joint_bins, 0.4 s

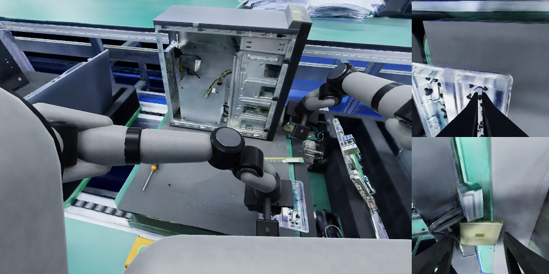R joints -55 22 -39 -39 -86 -56 -24, 629 -247 12, 28 9 -96, 28 94 17, 51. L joints -51 30 -81 -117 -48 -19 -63, 295 -103 18, -5 -28 -96, 19 94 -28, 4. Torso joints 659. Base. Camera 61 55 507, 71 1 -70, 2 -100 0

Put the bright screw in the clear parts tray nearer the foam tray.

128 128 126 128 131 128 128 131 128 128 128 128 128 128 128 0 128 128 128 128
